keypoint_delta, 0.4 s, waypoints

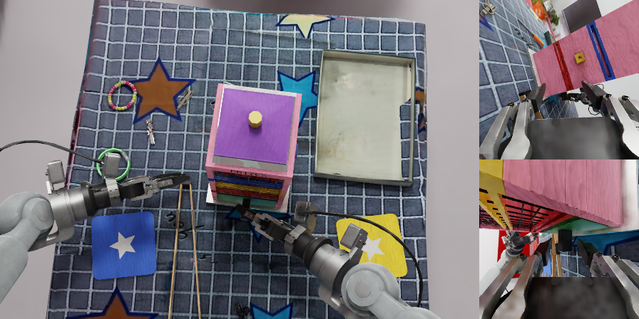R 14 1098 197, -70 50 52, 55 84 -7, 51. L -112 1054 256, 94 20 28, 28 -92 -26, 69. Camera 1155, 0 96 27, 100 0 0

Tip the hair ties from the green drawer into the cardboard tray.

R500500500498497500503504499 L492484524507543444486534476
